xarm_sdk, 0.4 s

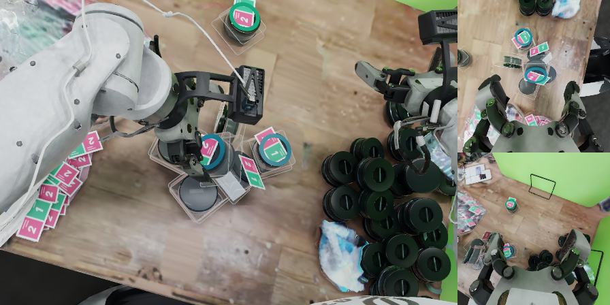R 458 -254 242, 81 9 -59, 12 -99 2, 120. L 363 11 150, -12 -64 -76, -99 14 4, 111. Camera 148 201 861, 25 -28 -92, -8 -96 27
right.set_servo_cartesian([457.5, -253.9, 242.4, 178.3, -54.1, 8.5])
right.set_gripper_position(850)
left.set_servo_cartesian([363.3, 11.4, 149.6, 176.9, -40.7, -95.8])
left.set_gripper_position(785)

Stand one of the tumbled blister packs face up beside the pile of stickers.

left.set_servo_cartesian([361.4, 7.0, 140.6, 176.8, -40.7, -96.1])
left.set_gripper_position(780)
